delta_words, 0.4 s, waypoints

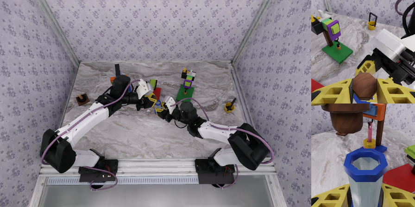R 10 793 441, -81 25 53, 54 0 84, 27. L -11 706 439, 88 42 23, 28 -5 -96, 24. Camera 957, -1 86 50, 100 1 0

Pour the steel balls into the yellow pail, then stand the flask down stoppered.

R right 0 tipaway 0 close 13 L right 9 down 8 away 1 tipaway 2 cw 1 tipleft 1 close 12
